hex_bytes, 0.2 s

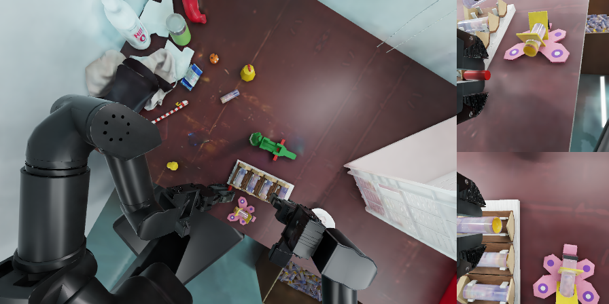R 187 702 -210, 3 100 4, -91 2 42, 22. L -5 745 -190, 63 78 -5, -72 60 35, 13. Camera 778, 0 100 -5, 100 0 0

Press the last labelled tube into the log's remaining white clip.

80D80C8357FB6F9803DEC800800800800800800FFF
